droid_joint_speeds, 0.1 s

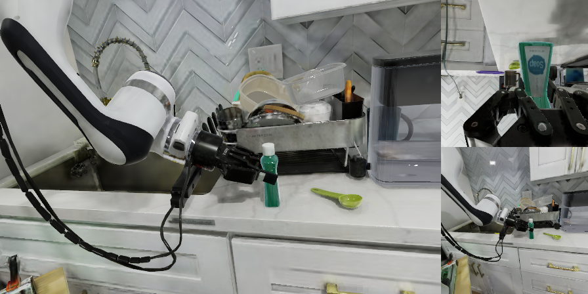R joints -23 -2 23 -146 -115 135 148, 549 -117 66, 64 -65 -41, 71 70 -1, 37. Camera 191 -502 312, 51 80 -32, 81 -57 -13

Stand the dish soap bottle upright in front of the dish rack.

[0.00, -0.04, -0.02, 0.00, 0.02, 0.01, -0.03, 0.15]
